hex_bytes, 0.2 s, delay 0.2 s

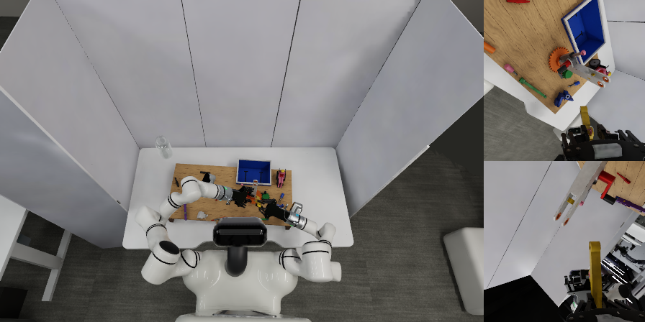R 97 1169 438, -91 -27 32, -42 56 -71, 13. L 57 1176 468, 69 70 16, 42 -57 70, 22. Camera 1510, 2 87 48, 100 -2 0

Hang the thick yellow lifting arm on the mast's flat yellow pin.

8077718537A983E8C5FFF85A8D679081E7959C9A5A
